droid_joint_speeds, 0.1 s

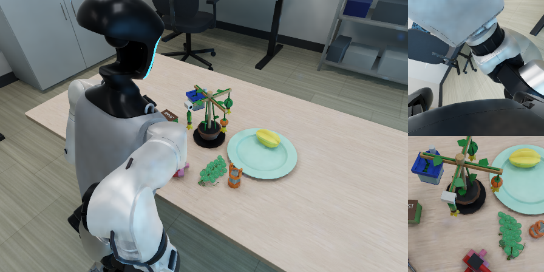R joints 89 -43 0 -35 0 1 0, -146 -148 108, -21 91 -35, 54 -19 -82, 95, tips -40 25 131, -44 135 125, -59 42 53. L joints 6 6 9 -11 31 7 38, 236 241 81, 80 -37 -47, 59 62 52, 68, tips 29 45 119, 32 123 123, 54 44 49. Camera -220 -413 694, 55 48 -68, 66 -75 0

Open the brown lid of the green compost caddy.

[0.00, 0.00, 0.00, 0.00, 0.00, 0.00, 0.00, 0.00, 0.000, 0.000, 0.000, 0.000, 0.000, 0.000, 0.000, 0.000, 0.000, -0.24, 0.02, -0.01, 0.65, 0.40, -0.19, 0.73, 0.31, 0.000, 0.000, 0.000, 0.000, 0.000, 0.000, 0.000, 0.000, 0.000]
